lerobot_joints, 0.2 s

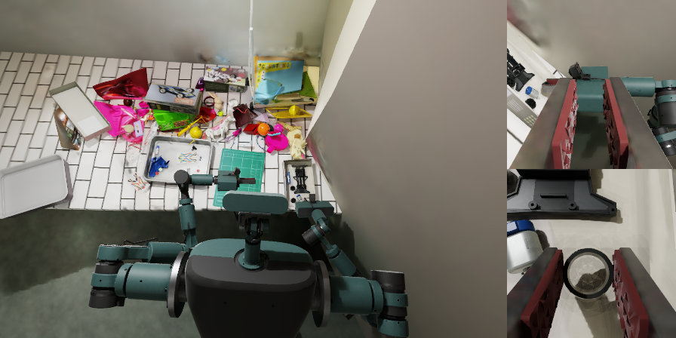R joints 140 -88 47 103 -17 -78 -142, 375 -256 32, 57 6 -82, 10 -99 0, 22. L joints -142 -131 84 -104 -43 100 24, 394 14 216, 8 -99 -12, -57 -14 81, 12. Camera 46 1 1324, 34 1 -94, 6 -100 1
{"right_j1.pos": 140.3, "right_j2.pos": -88.0, "right_j3.pos": 46.6, "right_j4.pos": 103.4, "right_j5.pos": -16.6, "right_j6.pos": -77.5, "right_j7.pos": -141.9, "right_grip.pos": 25, "left_j1.pos": -142.1, "left_j2.pos": -131.3, "left_j3.pos": 83.8, "left_j4.pos": -103.6, "left_j5.pos": -42.6, "left_j6.pos": 100.4, "left_j7.pos": 24.0, "left_grip.pos": 14}

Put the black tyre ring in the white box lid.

{"right_j1.pos": 140.2, "right_j2.pos": -88.0, "right_j3.pos": 46.7, "right_j4.pos": 102.7, "right_j5.pos": -16.6, "right_j6.pos": -77.0, "right_j7.pos": -141.6, "right_grip.pos": 0, "left_j1.pos": -142.1, "left_j2.pos": -131.3, "left_j3.pos": 83.8, "left_j4.pos": -103.6, "left_j5.pos": -42.6, "left_j6.pos": 100.4, "left_j7.pos": 24.0, "left_grip.pos": 13}
